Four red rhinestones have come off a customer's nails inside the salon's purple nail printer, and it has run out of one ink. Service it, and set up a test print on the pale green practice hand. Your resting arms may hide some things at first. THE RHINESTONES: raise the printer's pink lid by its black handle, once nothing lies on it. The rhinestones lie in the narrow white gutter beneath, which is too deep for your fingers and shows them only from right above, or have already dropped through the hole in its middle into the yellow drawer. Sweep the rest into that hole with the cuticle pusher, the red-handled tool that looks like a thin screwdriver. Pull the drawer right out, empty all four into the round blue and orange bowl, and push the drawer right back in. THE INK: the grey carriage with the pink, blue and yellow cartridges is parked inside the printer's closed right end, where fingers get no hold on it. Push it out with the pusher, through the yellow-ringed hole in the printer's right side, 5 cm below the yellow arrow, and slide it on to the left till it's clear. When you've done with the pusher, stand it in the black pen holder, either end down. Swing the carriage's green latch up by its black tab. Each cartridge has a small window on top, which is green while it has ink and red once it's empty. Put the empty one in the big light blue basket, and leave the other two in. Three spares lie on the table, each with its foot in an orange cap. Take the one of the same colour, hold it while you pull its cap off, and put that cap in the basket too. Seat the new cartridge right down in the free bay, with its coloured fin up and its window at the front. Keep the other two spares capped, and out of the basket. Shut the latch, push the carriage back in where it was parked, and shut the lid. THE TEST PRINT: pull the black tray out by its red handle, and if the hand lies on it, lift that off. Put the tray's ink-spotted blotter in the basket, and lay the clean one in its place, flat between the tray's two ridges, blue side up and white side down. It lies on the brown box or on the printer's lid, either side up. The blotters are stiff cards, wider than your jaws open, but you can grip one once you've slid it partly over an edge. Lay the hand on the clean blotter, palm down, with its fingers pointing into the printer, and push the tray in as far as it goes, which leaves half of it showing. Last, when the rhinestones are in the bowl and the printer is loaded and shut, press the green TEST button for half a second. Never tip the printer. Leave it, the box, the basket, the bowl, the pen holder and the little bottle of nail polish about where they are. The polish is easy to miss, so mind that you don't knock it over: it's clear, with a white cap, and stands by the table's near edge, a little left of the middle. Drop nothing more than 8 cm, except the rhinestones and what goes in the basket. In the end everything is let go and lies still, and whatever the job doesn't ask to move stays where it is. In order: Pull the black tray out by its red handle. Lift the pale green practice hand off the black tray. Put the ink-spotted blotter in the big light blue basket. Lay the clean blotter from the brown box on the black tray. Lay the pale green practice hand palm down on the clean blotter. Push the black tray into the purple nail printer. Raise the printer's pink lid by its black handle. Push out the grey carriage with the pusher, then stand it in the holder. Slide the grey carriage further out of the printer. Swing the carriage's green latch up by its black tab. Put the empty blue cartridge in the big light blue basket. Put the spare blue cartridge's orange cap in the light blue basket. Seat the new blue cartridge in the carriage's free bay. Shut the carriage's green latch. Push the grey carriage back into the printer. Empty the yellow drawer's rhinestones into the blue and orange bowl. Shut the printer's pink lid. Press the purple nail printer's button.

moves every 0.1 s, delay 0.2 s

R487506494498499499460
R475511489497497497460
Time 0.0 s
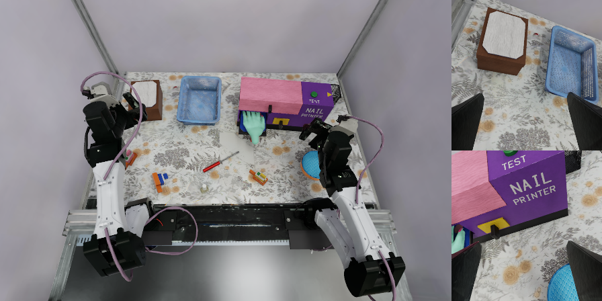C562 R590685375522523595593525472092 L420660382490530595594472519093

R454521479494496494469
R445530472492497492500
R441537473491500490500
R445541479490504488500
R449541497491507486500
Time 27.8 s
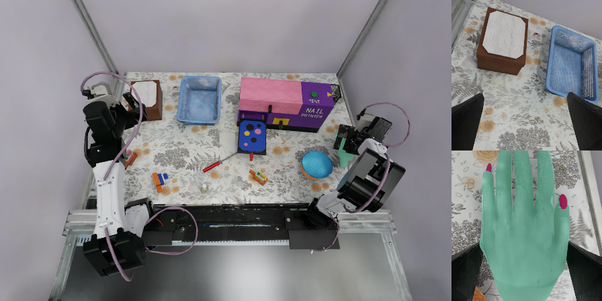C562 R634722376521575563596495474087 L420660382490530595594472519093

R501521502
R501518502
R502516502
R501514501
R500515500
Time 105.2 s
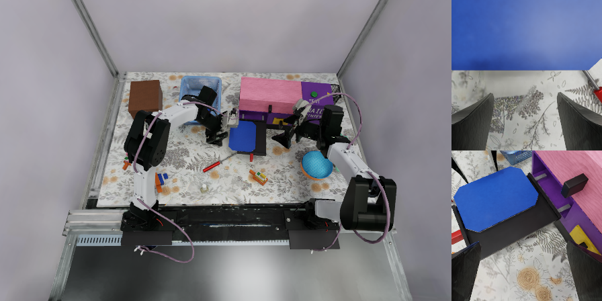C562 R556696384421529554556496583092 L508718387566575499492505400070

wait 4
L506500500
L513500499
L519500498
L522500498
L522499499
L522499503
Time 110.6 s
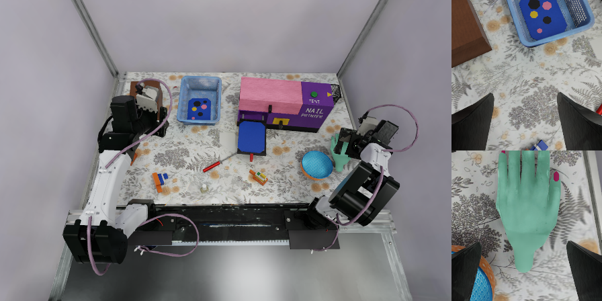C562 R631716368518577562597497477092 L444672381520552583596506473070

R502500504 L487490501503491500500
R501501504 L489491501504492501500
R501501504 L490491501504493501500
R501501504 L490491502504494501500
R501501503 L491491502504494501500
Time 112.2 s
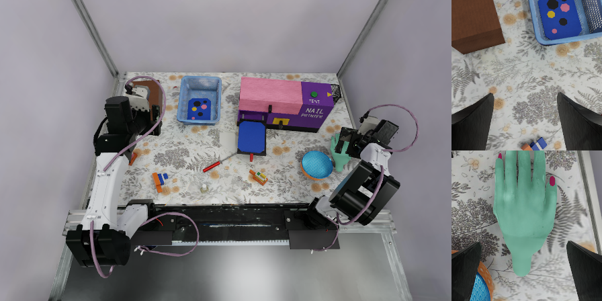C562 R632716369519576562597496475092 L438671380511552585599503485070

R500501503 L498496503
R500501503 L499496503
R500501502 L499496503
R499501502 L499496503
R499501502 L500496503
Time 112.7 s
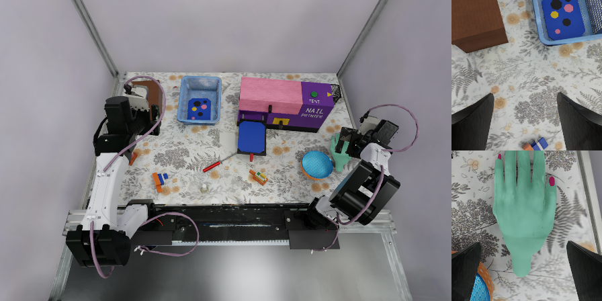C562 R632716369519576563597496475092 L437671380509552585599504487070

L500496503
L500496503
L500496503
L500496503
R499513501500502500500 L500496503
R499525501500503500500 L500496502
R498535501500504500500 L500497502
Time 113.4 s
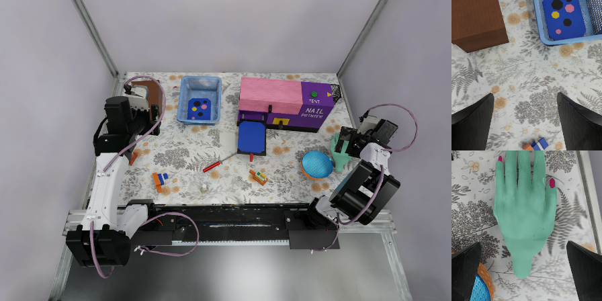C562 R632716370520575563597495475092 L437671380509552585599504487070

R500533503500505499500 L500497502
R504520506502504498500 L501497502
R508511512504504497500 L501498501
R508509513503503498500 L501498501
R506508512502502498500
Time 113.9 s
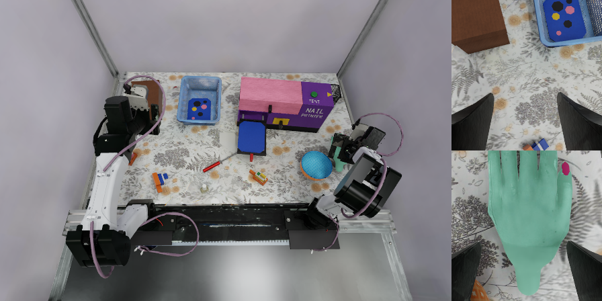C562 R630729369521577560596496471092 L437670380508552585599504488070

R506506512
R505502511 L500498501
R506501511
R506499511
R507498512 L501499501
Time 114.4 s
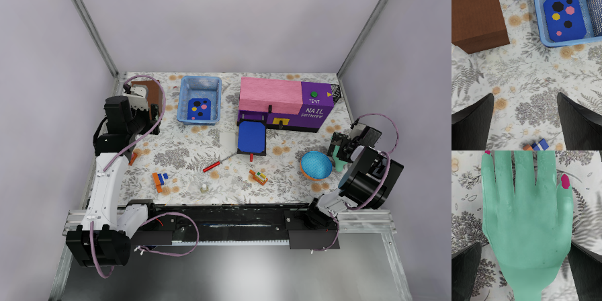C562 R631733372523576561595496469092 L437670380508552585599504488070

R508495514 L501499501
R508493514 L501499501
R507493512
R506493509
R505493508
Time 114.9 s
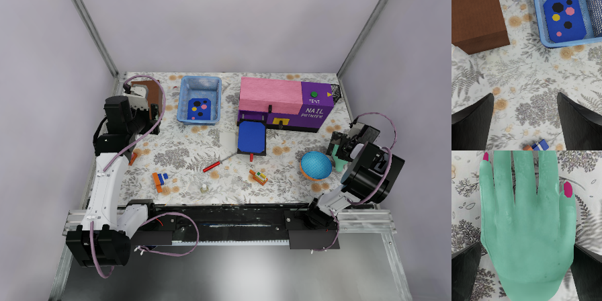C562 R632734374523577560595496469092 L437670381508551585599504488070

R505493508
R505493508
R505493508
R505493508
R505493508
R505493508
R503494506
R502496503
hold
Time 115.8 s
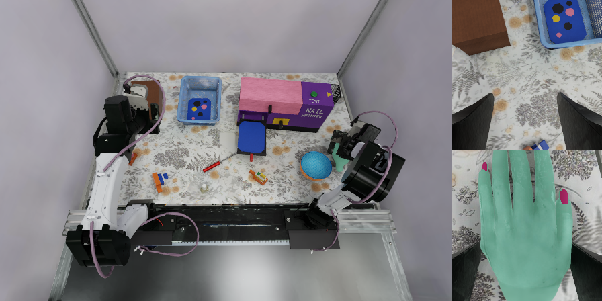C562 R633733376524576561595495469092 L437670381508551586599505488070

hold
hold
R500499500501500500460
R500499500501500500460
R499499501501500501460
R499499501501500501460
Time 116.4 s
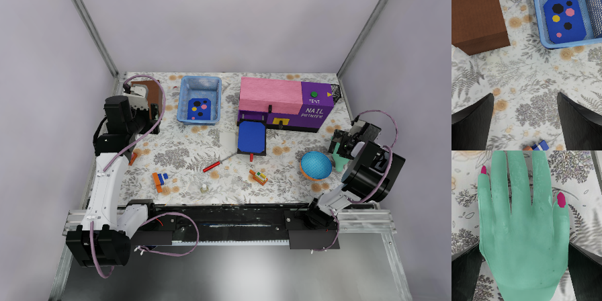C562 R633733376524576561595495469087 L437670381508551586599505488070

R499499501501500501460
R499487500
R499474500
R499458500
R501443501
R504427504504500498490
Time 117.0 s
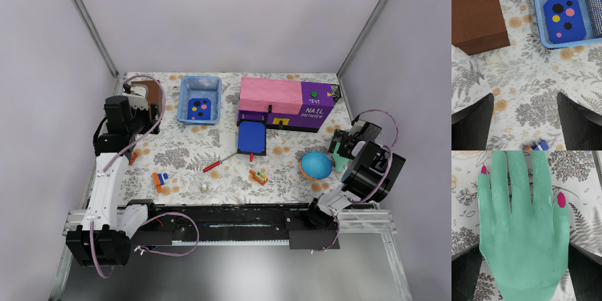C562 R633732376523578559595496469087 L437670381508551586599505488070

R506419505505499497490
R492423494505496498490
R478431482503493499490
R455445471501489500490
R439454468501485500490
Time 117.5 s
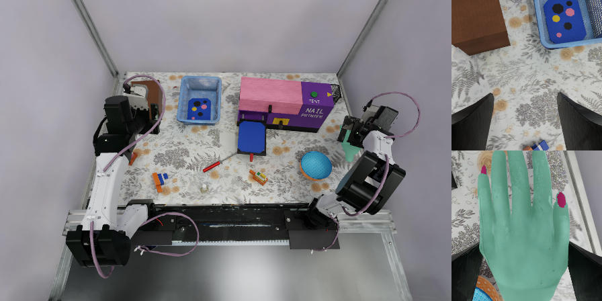C562 R634710377524576560595495469087 L437670381508551586599505488070

R423467478501485500490
R415477486502488500490
R412490493501492501490
R415500493
R422503494499503501490
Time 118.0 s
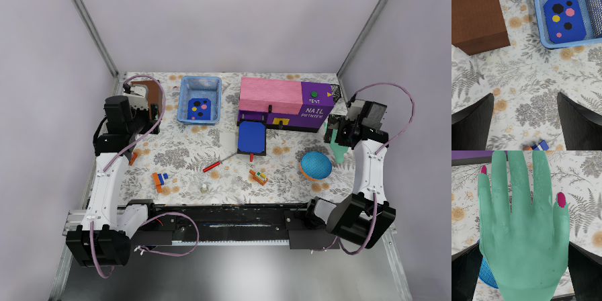C562 R607694370512575565599495488087 L437670381508551586599505488070

R427501497501507499490
R430497501503509499490
R431495505504510499490
R432488510506510499490
R431482514509510500490
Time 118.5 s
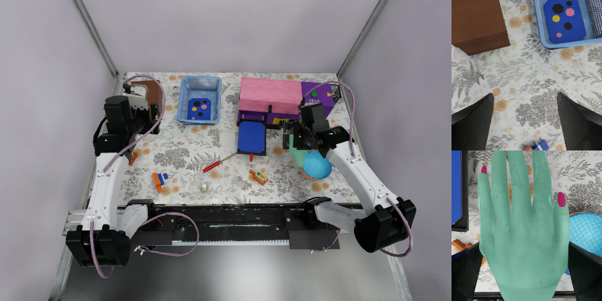C562 R570698365502580560600496503087 L437670381508551586599505488070

R440484518510511501490
R449490520510511501490
R469499523509512500490
R480504526509511500490
R488503527509510500490
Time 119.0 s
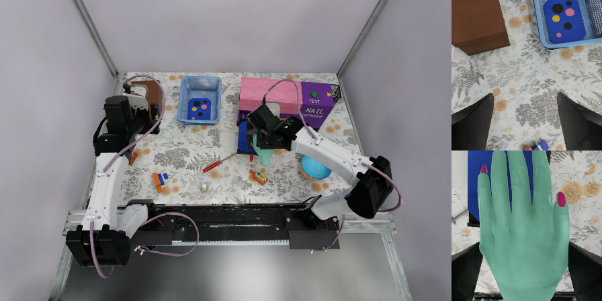C562 R540699366502580559600495503087 L437670381508551586599504488070

R489499528510509501490
R492491524511506501490
R495485520512505502490
R499481516511504501490
R501481514511504501490
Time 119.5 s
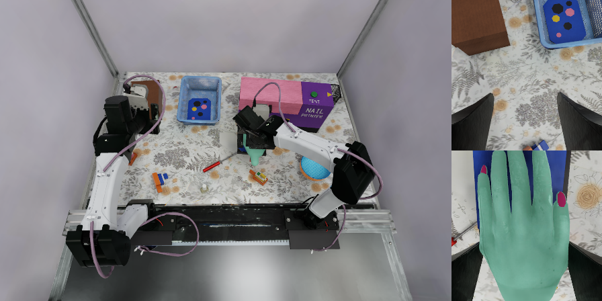C562 R535707370507581558600494496087 L437670381508551586599504488070

R503482513510503500490
R503482513510503500490
R503482513509503500490
R504482512509503500490
R504482512509503499490
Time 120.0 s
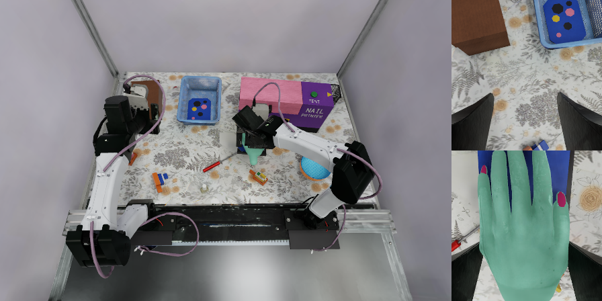C562 R534707371507580559600495495087 L437670381508551586599504488070

R504482512509503499490
R504482512509503499490
R503482512509503500490
R504482512509503500490
R503483511509503500490
R503485510508503500490
R503485510508502500490
R502485509507502500490
R502485509507502500490
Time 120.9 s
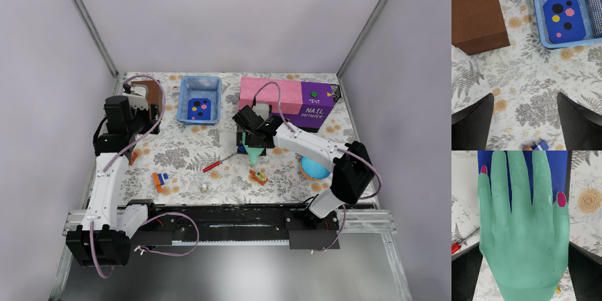C562 R534706371508580560600495494087 L437670381508551586599504488070

R503485509507502500490
R503485509507502500490
R503486509507502500490
R503486509507502500490
R503486509507502500490
R503486509507502500490
R503486509507502500490
R502486508507502500490
R502487506506502501490
R501490504504501501490
R500492502
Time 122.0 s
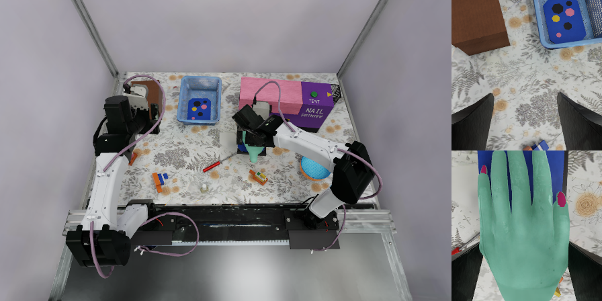C562 R534705373509577563600494493087 L437670381508551586599504488070

R500494501
R500495501
R500495500
R501496500
R501496500
R501496500
R501496500
R501496500
R500496500
R500497500
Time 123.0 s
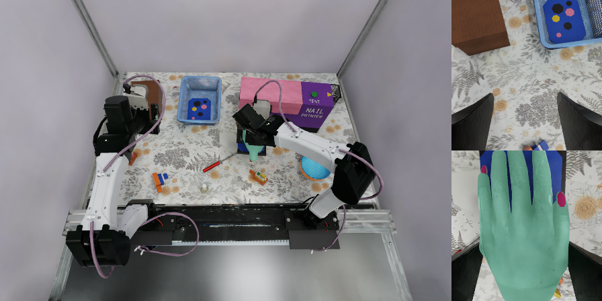C562 R534703374509576564600495492087 L437670381508551586599504488070

hold
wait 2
R500507502
R500514504
R500521505
R502527504
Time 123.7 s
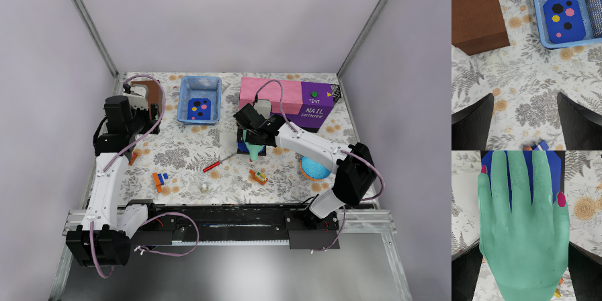C562 R534702374508575565600496492087 L437670381508551586599504488070

R505529502498500497490
R506529502497500497490
R505527502497500497490
R505528502497500496490
R506528501496500496490
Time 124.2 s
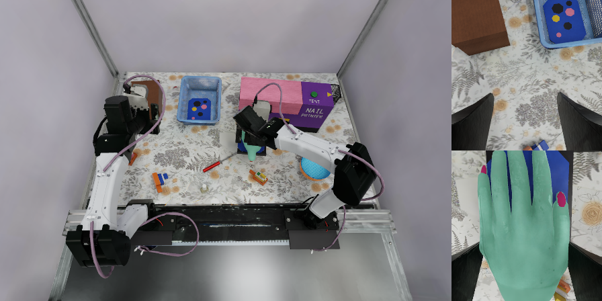C562 R533705376506574567600499492087 L437670381508551586599504488070

R507529499496500496490
R507529499496500496490
R508528499496500496490
R507525499496500496490
R507522499496500496490
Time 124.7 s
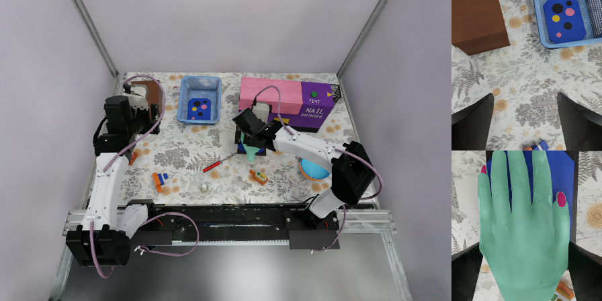C562 R532708376506573568600500492087 L437670381508551586599504488070

R508521498496500496490
R508521498495500495490
R508521498495500495490
R509521498495500495490
R509520498495500495490
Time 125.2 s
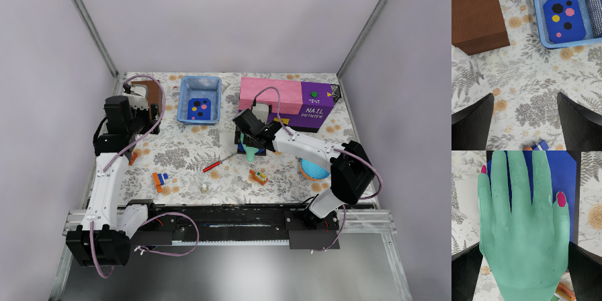C562 R532709376505573568600500492087 L437670381508551586599504488070

R508519498495500496490
R508519498495500496490
R508519497496500496490
R508519497496500496490
R508519497495500496490
R508519497495500496490
R508519497495500496490
R508519497495500496490
R508519497495500496490
R507518497496500496490
R505515496496499497490
R502508497
R499502499
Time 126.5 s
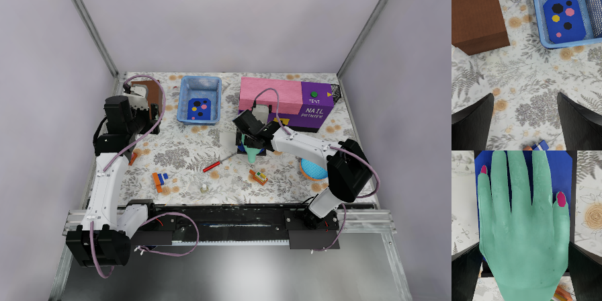C562 R534713376509575566600496492087 L437670381508551586599504488070

hold
R498501499
R499501499
R498501499
R498501499
R498501499
R498501499
R498501499
R498501499
R498501499500499501514
R499501499499499501506
R499501499500500500506
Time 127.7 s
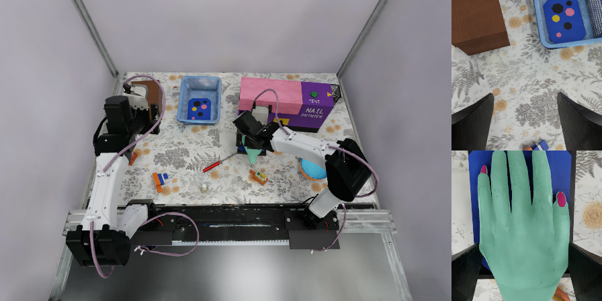C562 R535714376509575565600495492087 L437670381508551586599504488070

R501502497
R501502496
R501502496
R501496491
R501490486
R501484481
R501478475
R501478466499500499500
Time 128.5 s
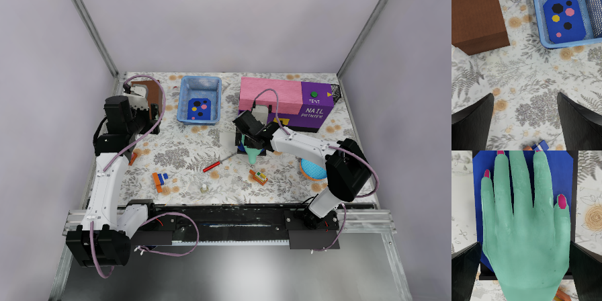C562 R534713376508574567600496492091 L437670381508551586599504488070

R502481459500501498500
R504493450502501497500
R507505444503502495500
R513522455502504493500
R518532471500505492500
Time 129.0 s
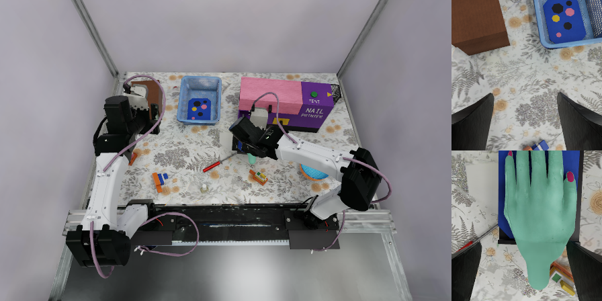C562 R529704366502570571600502495091 L437670381508551586599504488070

R519535488499506493500
R516536496499505495500
R511533499499503496500
R509532500499502496500
R508523499499502496500
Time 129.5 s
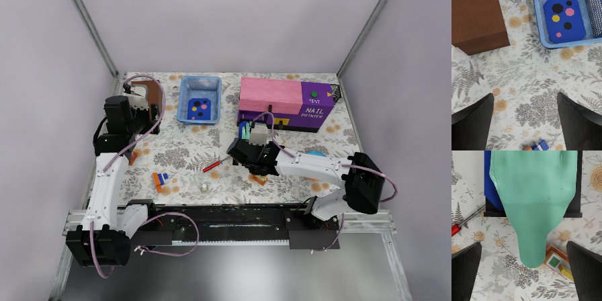C562 R531713358505569572600499494091 L437670381508551586599504488070

R508515498498502496500
R509510497498502496500
R511510496498502495500
R511510495498502494500
R512510495497501494500
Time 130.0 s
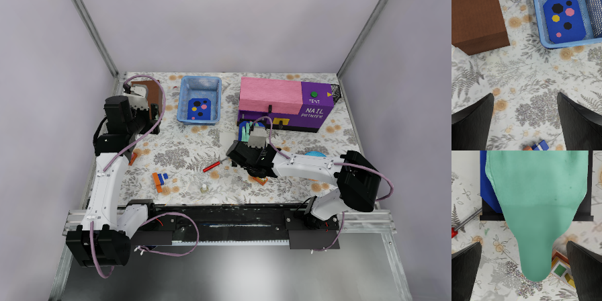C562 R530717359504568573600500494091 L437670381508551586599504488070

R512510494497501494500
R512510494497501494500
R512510494497501494500
R512510494497501494500
R512511494497501494500
R512511493497501494500
R513511493497501494500
R513511493497501494500
R513511493497501494500
R513511493497501493500
R513511493497501493500
R513511493497501493500
R513511493497502493500
R513511493497501493500
R513510493497501494500
R513509494496501494500
R513509493497501494500
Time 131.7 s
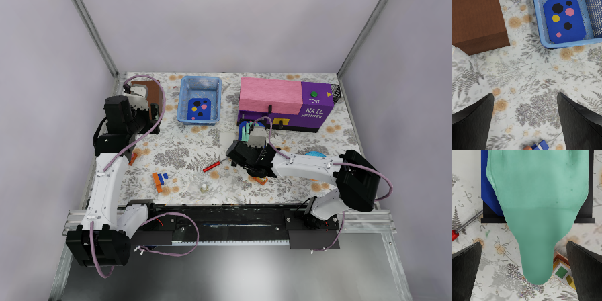C562 R530717359505568574600501493091 L437670381508551586599504488070

R512508493497501494500
R512508493497501494500
R512508493497501494500
R512508494497501494500
R512508494497501494500
R512508494497501494500
R512508493497501494500
R512508493497501494500
R511508494497501495500
R510507495497501496500
R510507495497501496500
R509507494497501496500
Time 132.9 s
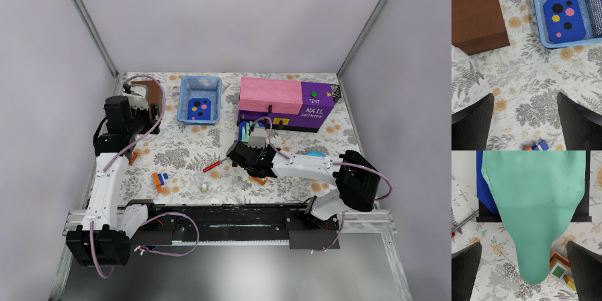C562 R531717359506568573600499493091 L437670381508551586599504488070

R509507494497501496500
R509507494497501496500
R509507495497501496500
R508507495497501496500
R507507495498500496500
R506506496498500497500
R506505496498500497500
R506504497
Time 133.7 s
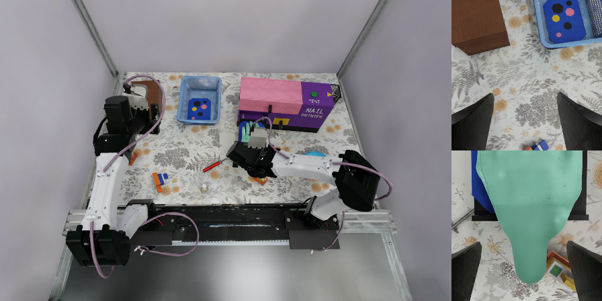C562 R532718359507568573600498493091 L437670381508551586599504488070

R505504497
R505504497
R505504497
R505504497
R505504497
R504504497
R503503497
R502503498
R502502499
R501501499
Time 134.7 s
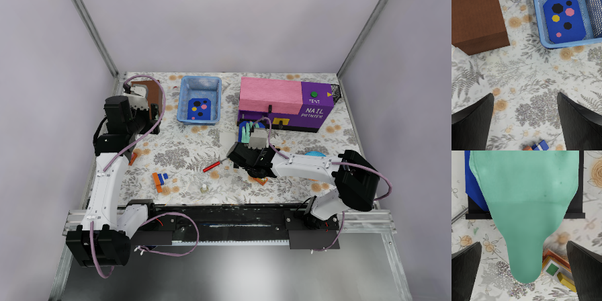C562 R533719358508569572600496493091 L437670381508551586599504488070

R501501499
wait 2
R501501507
R502501515
R502501524
R498499529
R493497533501497503500
R489494537501496505500
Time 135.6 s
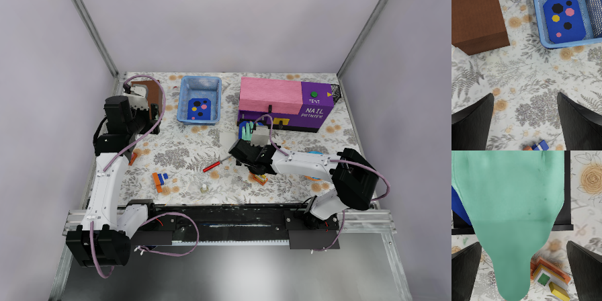C562 R537720362513569571599492489091 L437670381508551586599504488070

R486490545503497506500
R485486551504497507500
R485485553505497507500
R485485553505496507500
R484485547506496507500
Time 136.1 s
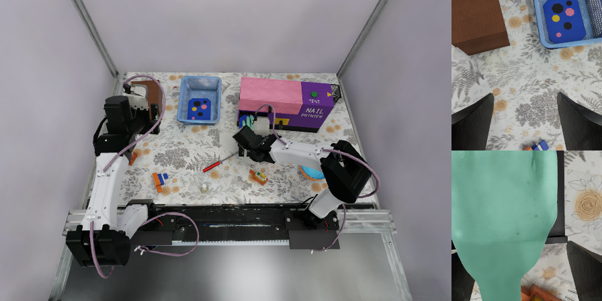C562 R540723373516572568599489489091 L437670381508551586599504488070

R484485542506496507500
R483484536506496507500
R483484534506496507500
R483484535506497508500
R484484535506497508500
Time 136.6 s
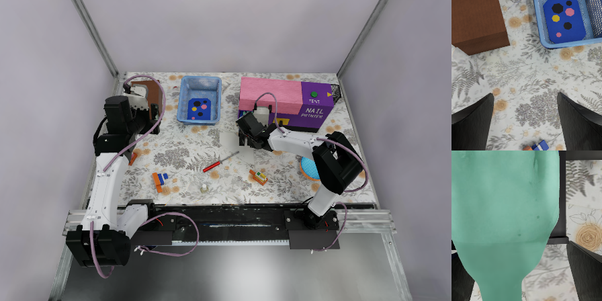C562 R540723384516572568599488490091 L437670381508551586599504488070

R484483532507497508500
R485481531508499508500
R486479526510501508500
R486479522510502509500
R486479519511502509500
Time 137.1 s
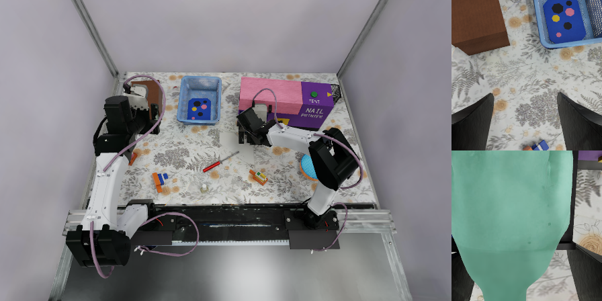C562 R540724387513575565599487495091 L437670381508551586599504488070

R485479516511502509500
R485479513511502509500
R485479510511502509500
R486479508511503509500
R487479507510502508500
R487479507509501508500
R487480507508500507500
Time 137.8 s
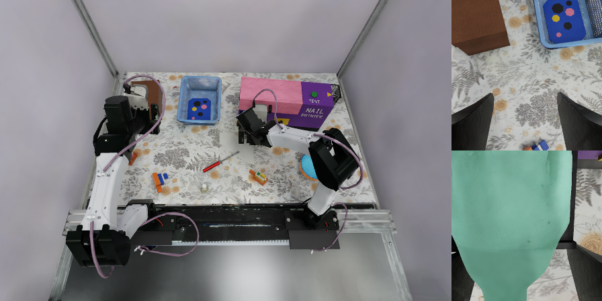C562 R539724386513574566599488493092 L437670381508551586599504488070

R488482507508500506500
R488483507507500506500
R488483507507500506500
R489483507507500506500
R489483507507500506500
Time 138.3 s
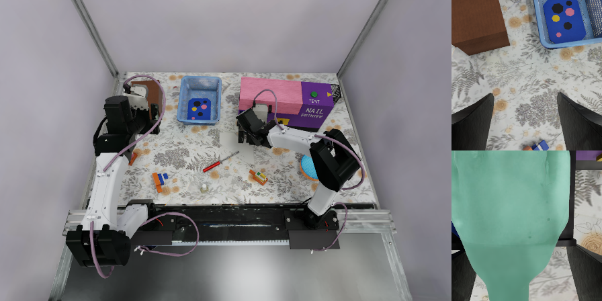C562 R539723387513573567599490492092 L437670381508551586599504488070

R489483507507500506500
R489483507507500506500
R489483507507500506500
R490485507506500506500
R492489506505500504500
R495493506503500503500
R497495506503500502500
R497496506503500502500
R497496506503500502500
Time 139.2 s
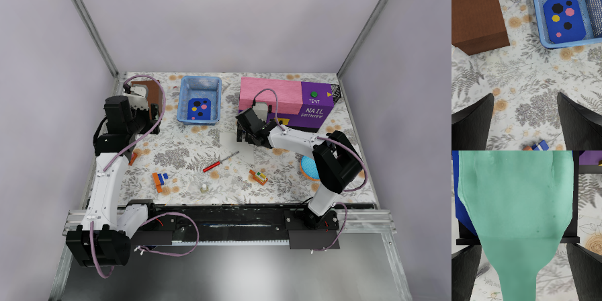C562 R537720387510571570599493492092 L437670381508551586599504488070

R497496506503500502500
R497496506502500502500
R497496506502500502500
R497495506502500502500
R497495506502500502500
R497496506502500502500
R497496506502500502500
R496484498502500502463
R495472491502500502463
R496456483503500501474
R498447475503500500500
R512447486513500498500
R528453498524501495500
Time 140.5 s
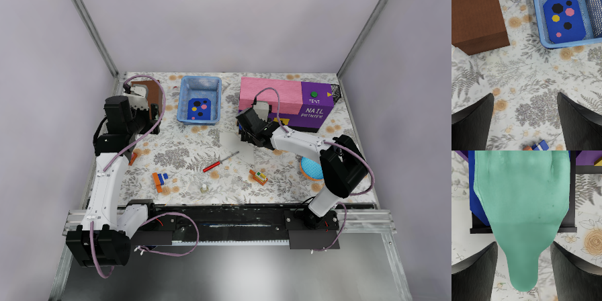C562 R535713384508568573600497492055 L437670381508551586599504488070

R542467513533503492500
R545476524538502490500
R535480540536502492500
R527478550533501494500
R513477552524500497500
